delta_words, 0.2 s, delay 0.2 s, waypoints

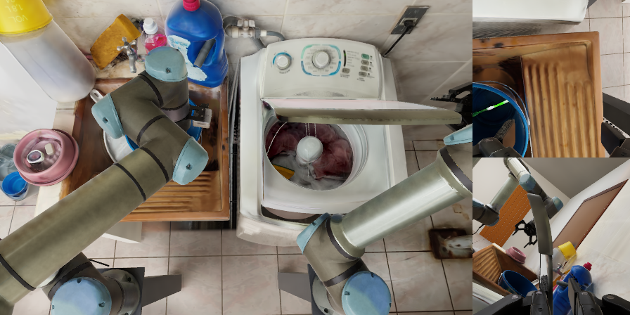R 528 690 400, -100 -6 8, 10 -59 80, 24. L -150 779 315, -6 99 -15, -7 -16 -98, 88. Camera 991, 1 94 34, 100 -1 0

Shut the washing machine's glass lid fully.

R down 78 near 84 tipaway 20 ccw 7 tipright 8 open 1 L right 0 tipaway 0
